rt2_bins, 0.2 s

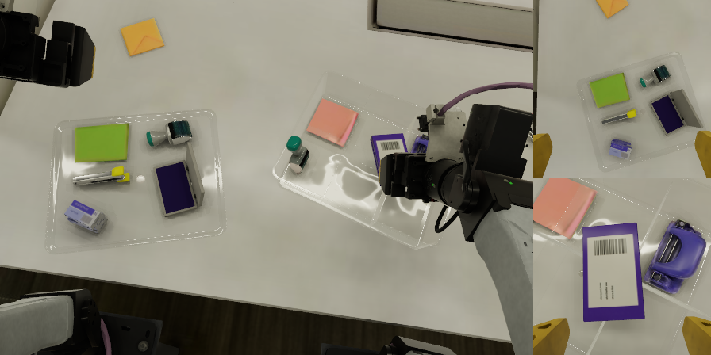R 305 -234 121, 56 10 -82, 16 -99 -1, 73. L 276 272 317, 49 -1 -87, -1 -100 1, 94. Camera -10 -9 707, 41 1 -91, 13 -99 5

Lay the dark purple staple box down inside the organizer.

0 129 130 122 127 127 129 61 128 128 128 128 128 128 0
